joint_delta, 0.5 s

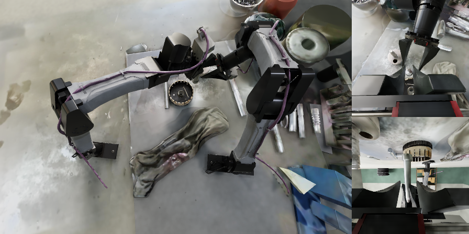R joints 3 134 115 -85 -46 72, 395 -163 140, -20 71 -67, -97 -26 1, 48. L joints -48 125 105 -7 7 3, 397 -147 161, 49 -74 -46, -83 -56 2, 20. Camera 72 -93 654, 20 6 -98, 10 -99 -4

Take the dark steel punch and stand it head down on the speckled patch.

R411437481472521342501 L503496497503500507480
